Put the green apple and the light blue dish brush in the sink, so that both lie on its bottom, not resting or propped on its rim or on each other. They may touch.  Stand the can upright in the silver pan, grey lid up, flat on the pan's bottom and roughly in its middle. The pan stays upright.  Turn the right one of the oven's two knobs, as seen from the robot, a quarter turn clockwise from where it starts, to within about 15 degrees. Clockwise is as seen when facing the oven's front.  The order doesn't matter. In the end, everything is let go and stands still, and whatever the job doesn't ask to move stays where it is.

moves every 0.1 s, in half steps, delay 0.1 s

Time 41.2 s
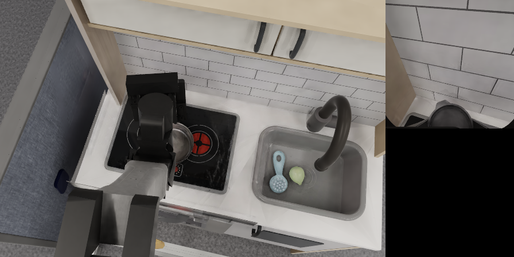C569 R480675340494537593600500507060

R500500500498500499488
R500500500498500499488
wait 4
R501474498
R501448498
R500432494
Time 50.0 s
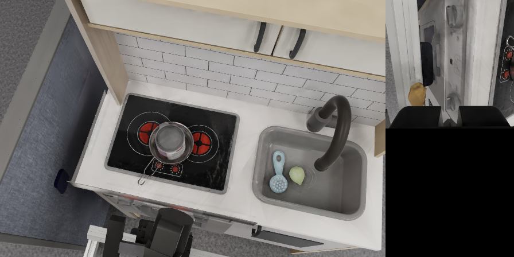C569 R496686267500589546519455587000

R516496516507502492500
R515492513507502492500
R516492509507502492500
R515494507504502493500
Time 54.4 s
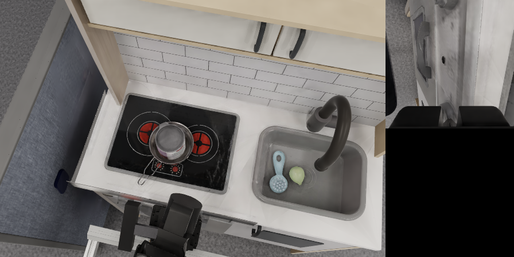C569 R502697275505588547518453587000

R513504500
R508504500
R504506501
R502506501501494504500
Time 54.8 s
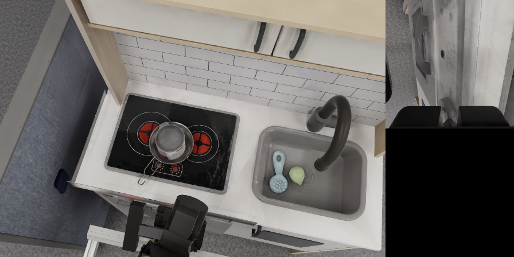C569 R505697274507588547519453586000

R500508500503494505500
R497510501502494507500
R496512501500492508500
R493514502499492510500
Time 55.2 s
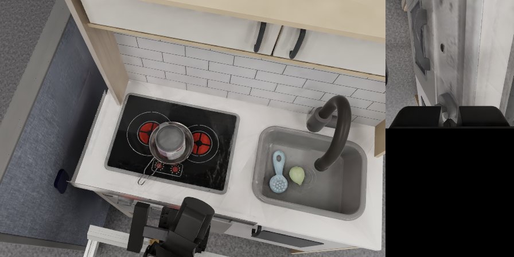C569 R507697274508588547519452586000

R487512502499492510500
R484508503499492510500
R480506504499492510500
R480506504499492510500
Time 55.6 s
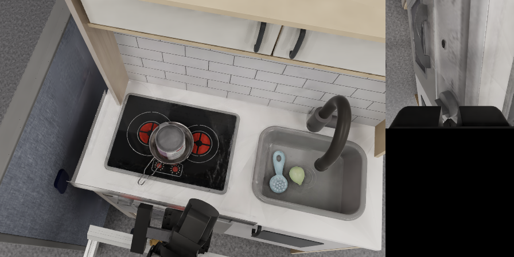C569 R508698274508588547518452586000

R480506504499492510500
R480506504499492510500
R480506504501494511500
R482506503499494510500
R482506503499496510500
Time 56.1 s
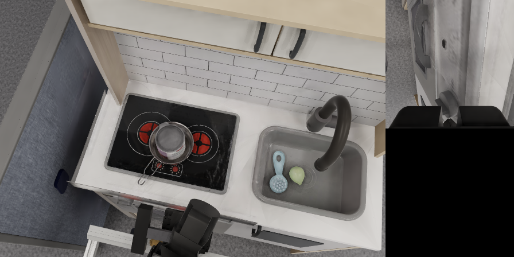C569 R508698274507588548518452586000

R482506503499496510500
R482504503499496510500
R482504503499496510500
R483506501499496510500
R485508502499496510500
R485508500499494510500
R487508500499494510500
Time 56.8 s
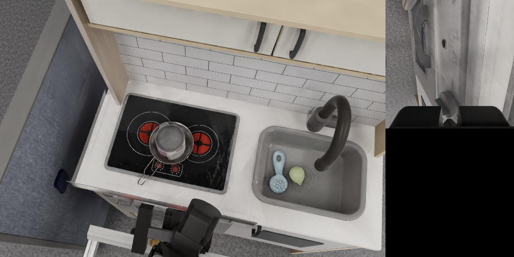C569 R509698274507588547519452586000

R497506497497494510500
R511506493495494509500
R512496487496496505500
R513484485498498499500
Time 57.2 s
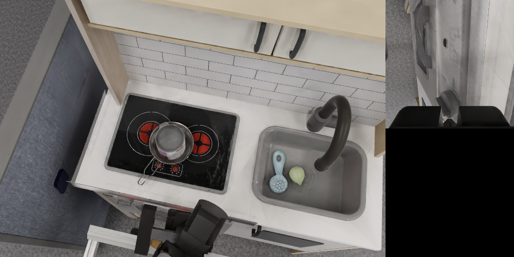C569 R509699273503588547519453586000

R511456472498500493500
R509430463499504489500
R506408454502504488500
R495410442499504491500
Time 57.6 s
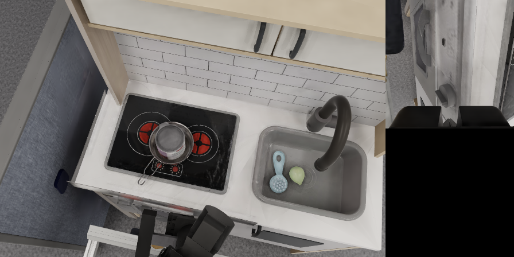C569 R509692272501586551517450585000

R487410429490504497540
R483410421485504500540
R485444435483504501540
R487480448482504503521
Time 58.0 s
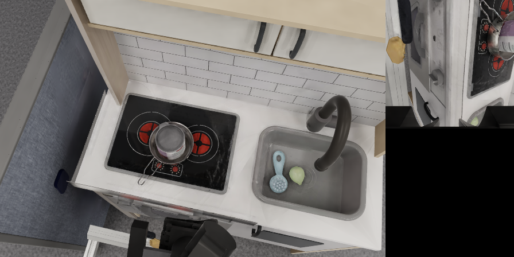C569 R509674267505583555516445582038

R487512456482504505500
R496512465485504502500
R505504476491506495500
R510500482494506494500
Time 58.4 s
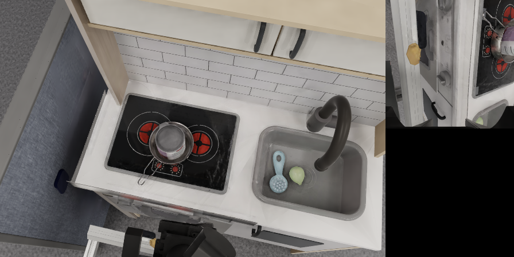C569 R506674263501586551517450585049

R513496485496506492500
R512496487496506492500
R511498491496504492500
R508500496497502495500
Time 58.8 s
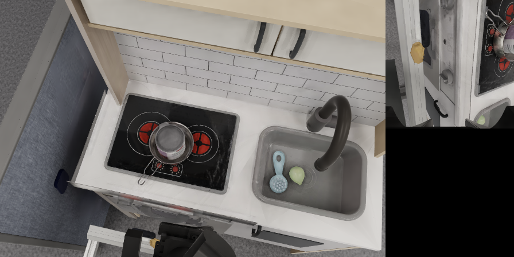C569 R506674261502587550518451585049

R504500499
hold
hold
hold
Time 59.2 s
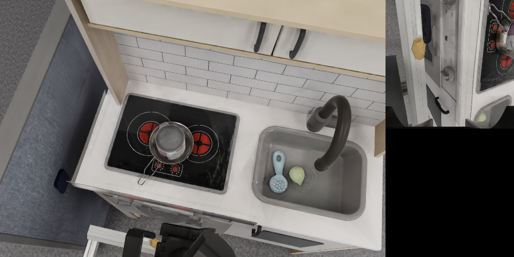C569 R507674260505587548518452586049

hold
hold
hold
hold
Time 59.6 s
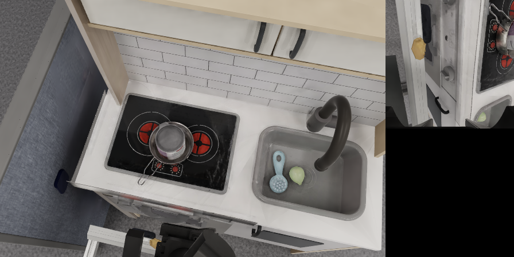C569 R507674260505587548518452586049

hold
hold
hold
hold
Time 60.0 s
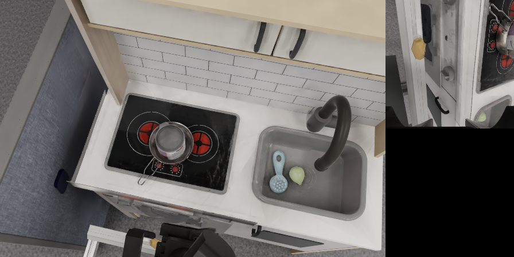C569 R507674260505587548518452586049

hold
hold
hold
hold
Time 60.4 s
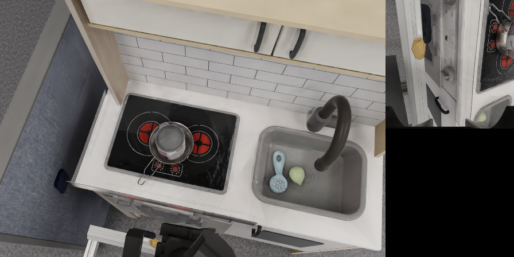C569 R507674260505587548518452586049

done
